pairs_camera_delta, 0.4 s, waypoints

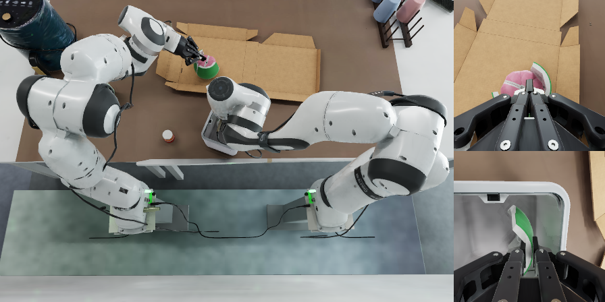R 8 -120 1099, 7 13 99, 35 -93 10, 10. L -98 -377 1168, 69 18 70, 7 95 -31, 0. Camera 1131, 0 -27 -96

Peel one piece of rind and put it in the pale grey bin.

R: position x=-4 y=+1 z=+12 rotation rx=-0.1 ry=-0.5 rz=+0.1 grip=+14 | L: position x=+5 y=-16 z=+6 rotation rx=+2.2 ry=+1.4 rz=-0.9
